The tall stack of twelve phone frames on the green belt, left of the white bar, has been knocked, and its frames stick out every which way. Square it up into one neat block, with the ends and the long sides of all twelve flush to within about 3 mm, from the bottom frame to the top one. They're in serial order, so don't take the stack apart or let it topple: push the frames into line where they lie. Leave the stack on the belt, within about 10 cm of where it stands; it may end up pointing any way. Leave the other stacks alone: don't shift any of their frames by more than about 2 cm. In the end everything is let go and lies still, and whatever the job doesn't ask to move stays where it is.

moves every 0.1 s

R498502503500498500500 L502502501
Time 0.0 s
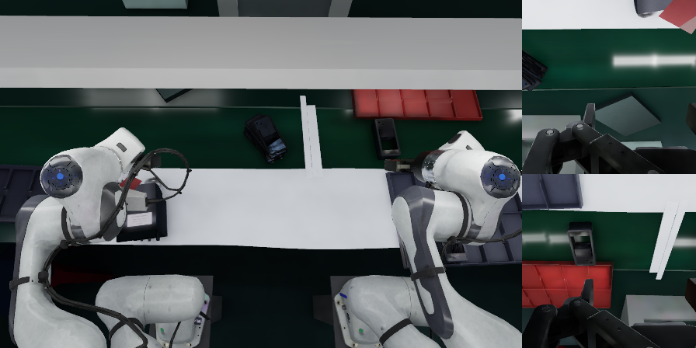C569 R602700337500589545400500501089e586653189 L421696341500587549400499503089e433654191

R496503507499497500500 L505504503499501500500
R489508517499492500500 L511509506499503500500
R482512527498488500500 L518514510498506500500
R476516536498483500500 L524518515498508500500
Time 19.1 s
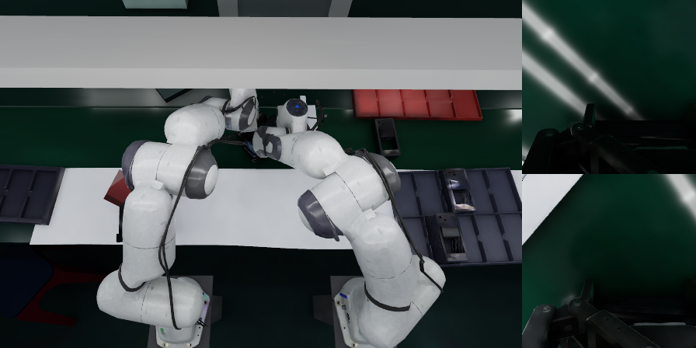C569 R523796397490599510431500428089e549659302 L498795405512599489569500572089e452665320

R483495490499507500500 L506511498501507502500
R482496492499505500500 L508511497501505502500
R482495494499504501500e493498493 L509512495501504501500
R481495494499504501500 L510513494501503501500
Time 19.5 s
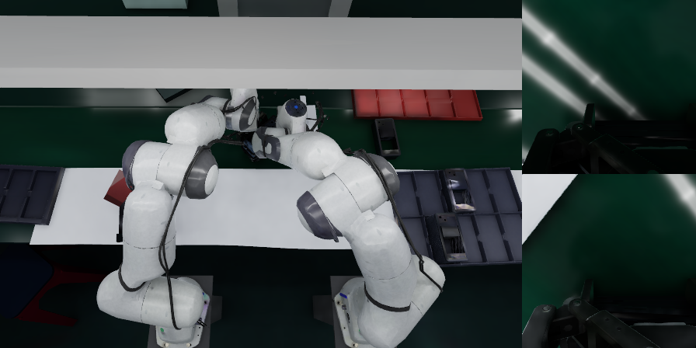C569 R522796396491599509428500430089e548658302 L499795405511599489571500570089e452665320

R481494496 L510512494
R481494496 L510512494
R481494496 L510511494
R481495496 L510509494
R481495496 L510508494
R481495497 L510508494
R481495496 L510508494
R481495497 L509507494
R481495497 L509506495
R500500500500500500500 L500500500500500500500
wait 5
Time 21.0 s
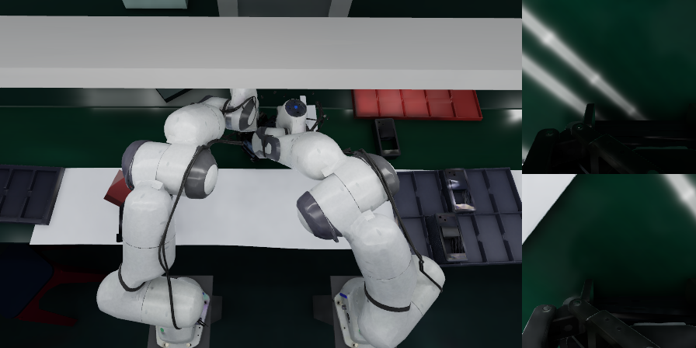C569 R522796396491599509428500430089e548658302 L499795405511599489571500570089e452665320

hold
hold
hold
hold
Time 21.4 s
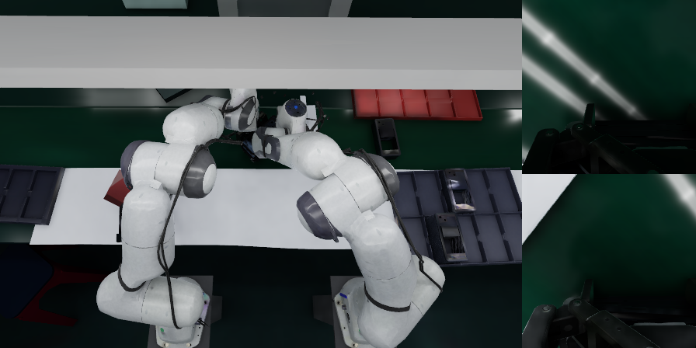C569 R522796396491599509428500430089e548658302 L499795406511599489572500569089e451665321

hold
R501499498501501501500 L499500501499501500500
R503498496501502501500 L497499503498502500500
R505496494502502502500 L495497506497502499500
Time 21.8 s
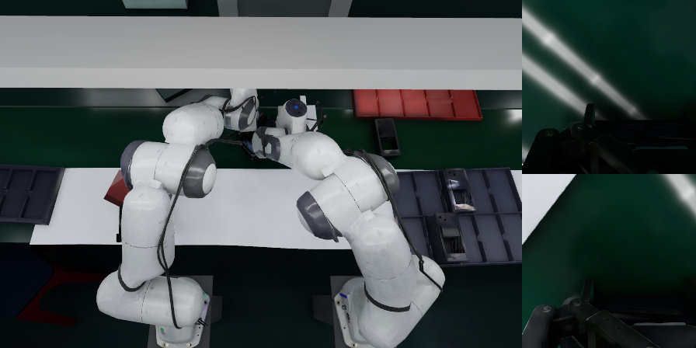C569 R522796396491599510428500431089e548658302 L498795406511599489572500569089e451666321

R508494490503501502500 L492495508497502498500
R511489487502499502500 L489491511498500498500
R513484483501496501500 L486487513499498498500
R514482482500492501500 L484486512499494499500
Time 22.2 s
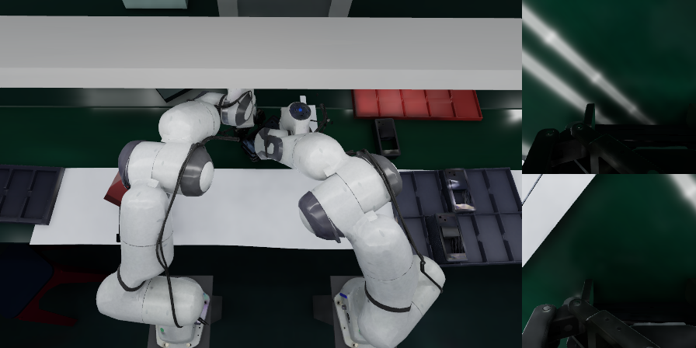C569 R526796395490599512428501431089e550657301 L496793408512599487571501570089e449666322

R513479482500488502500 L484486509499490499500
R512476485500482502500 L482486504499484499500
R511474487500478502500 L480484500499478499500
R511473489500475502487 L478482496500475499487
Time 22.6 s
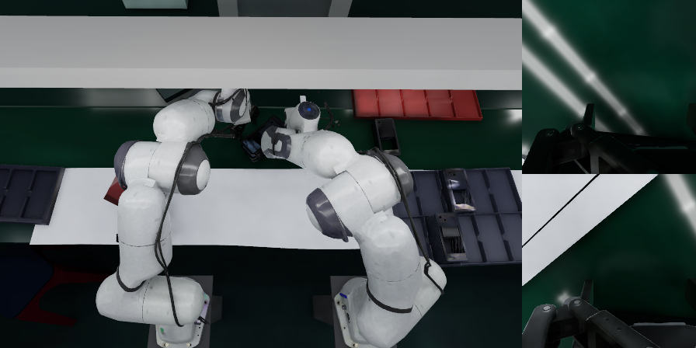C569 R531794394488599510439501420089e554654301 L491792411513598488560501580089e447666322

R512473489499473502487 L475479492501473499487
R513473493499472501473 L473479485501473499473
R514474497499471500485 L472478479501472500486
R514476504499471500469 L473479474501472500469
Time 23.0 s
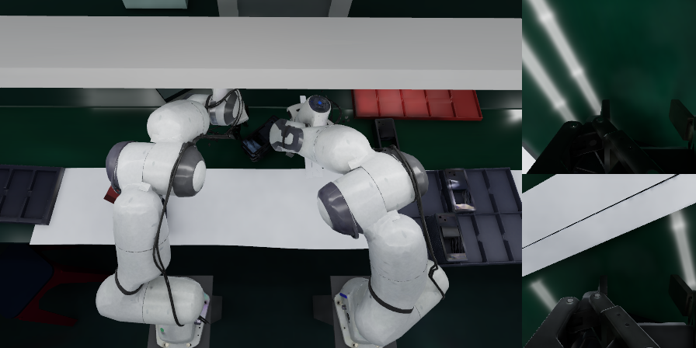C569 R536790394485599506462500407062e559651302 L486789410516598493537501593062e445660318

R513478510499471500481 L474480471501472500483
R511480517499472500466 L476482467501472500466
R509482521500472500481 L477483465501472501478
R506486525500472499469 L481484464501471501469
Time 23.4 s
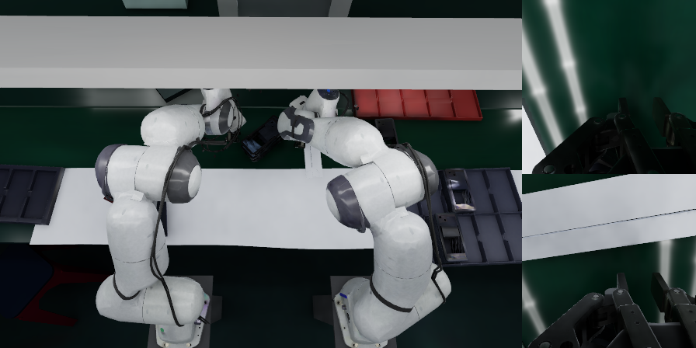C569 R540786398483599502488500401028e564651304 L481787403517599497512501599028e445653313

R504491528500471498484 L484485463502471501484
R499495531500471498476 L489486462502471501477
R496498533500471498489e507523523 L492486462502472501490
R492499533500471498487e506526524 L495487462501472501488
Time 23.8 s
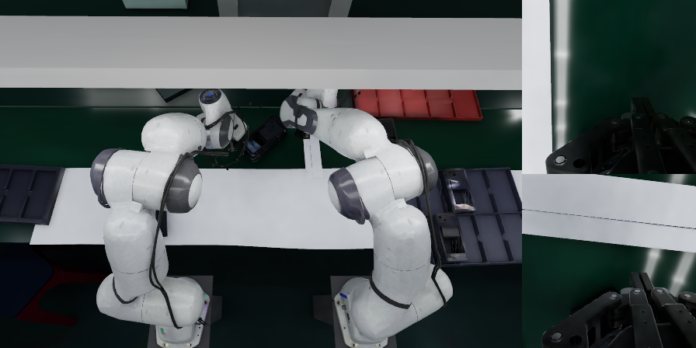C569 R541785406484599498516501401004e566655309 L480787394515599501485501599004e447648307

R490499533500472497500 L498487464501472501500
R488498532500472497500 L501488466502471501500
R485498532500472497500 L504489468502471501500
R483498529500473497500 L506489470502472501500
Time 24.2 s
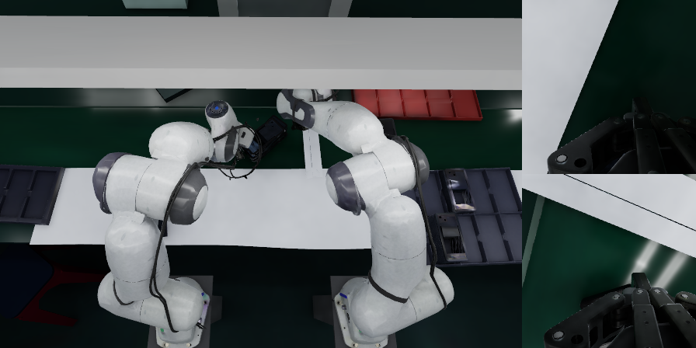C569 R537786413486599494541501409000e566663315 L483787386512599505459501591001e451644302

R484498526500475497500 L505489474501475501500
R487498522500479497500 L503489479501479501500
R489497518500482497500 L500488484501482501500
R491496515501485498500 L498488488502485500500
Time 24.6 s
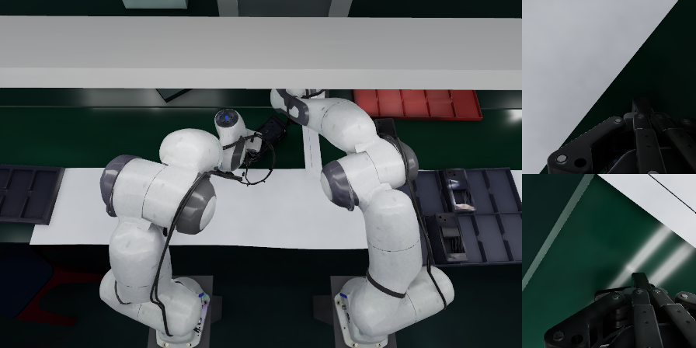C569 R533787418488599492558501418000e565670319 L488788380510599506442501581001e455643298

R492495512501487498500 L497488490502487500499
R494494509500490498500 L495488493502490500499
R495493507500491497500 L495488494502492501500
R495493506500492497500 L495488495501492501500
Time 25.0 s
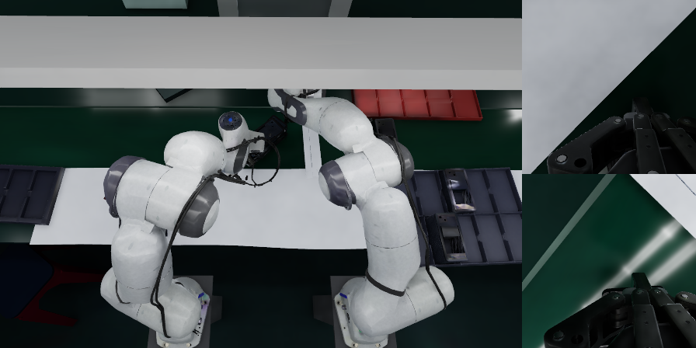C569 R531788421488599492564501423000e565673320 L489788379509599506435501576001e456642297

R496494504501494496500 L495489496501494502500
R496494502501496496500 L494489498501496502500
R497494500501497496500 L493490499500497502500
R497494499501498496500 L493490500500497502500
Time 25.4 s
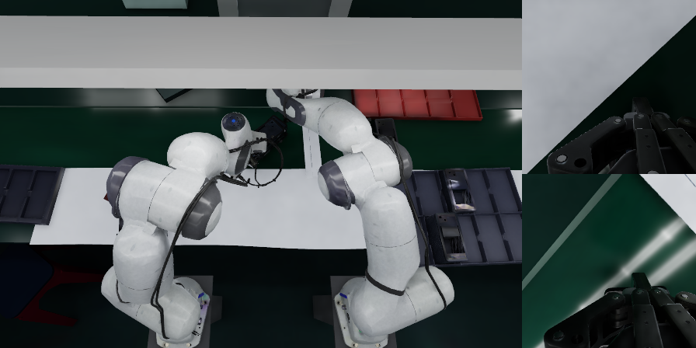C569 R530788421489599492566501425000e564674321 L490788378508599507433500574001e458642297

R497493499501498496500 L493490501500497502499
R498493500501498496500 L493490502
R498493500501498496500 L493490502
R499493500501499496500 L493490502
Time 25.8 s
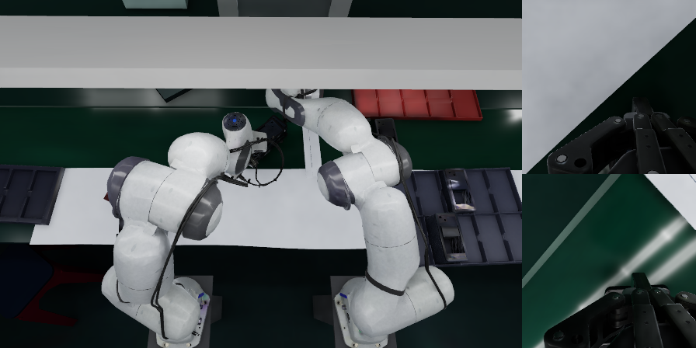C569 R530788421489599492566501425000e564674320 L490788378507600506432500573001e458642296

R499493500501499496500 L493490502
R499493500501499497500 L493490502
R499494500 L494490501
R500494500 L496492499
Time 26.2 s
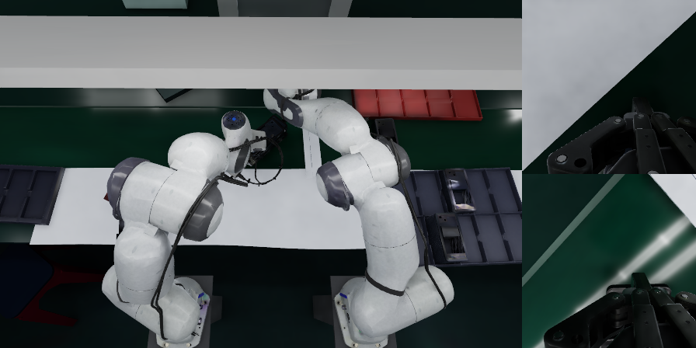C569 R529787421492599492568500427000e563674320 L489787379506600507431499573001e458642296

R502496499 L498494498
R503497498 L499497497
R503498498 L499500496
R502500497 L498501496
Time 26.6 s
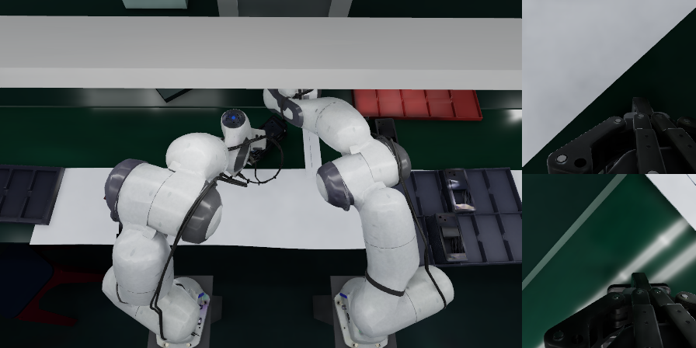C569 R529786421492599493567500426000e563673320 L489785379506600507431499572001e458641295

R501500497 L498502497
R500501497
R500501498
hold
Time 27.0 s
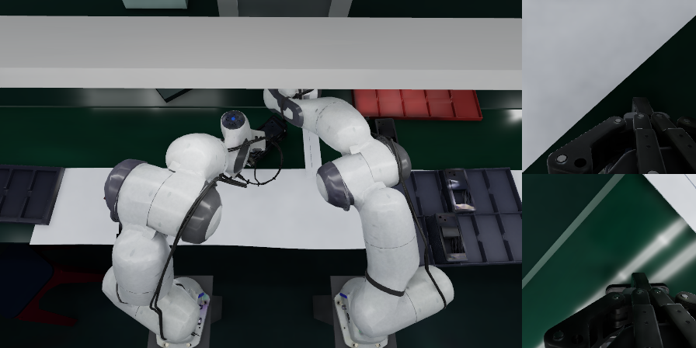C569 R529786421492599492567500426000e563673320 L488786378506600506431499572001e458641295

L501499502
L501499502
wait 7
R498500499 L501501501
R496500497 L503501503
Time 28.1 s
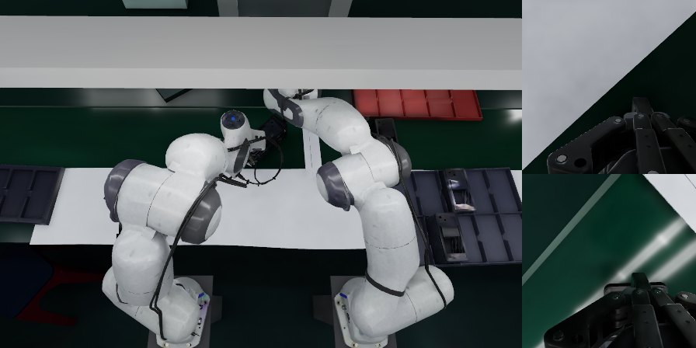C569 R529786420493599492567499426000e563673320 L489785378506600507431499572001e458641294

R494500496 L504501504
R493500495 L506501505500501499500
R493499495 L507501507
R493499495 L508501508
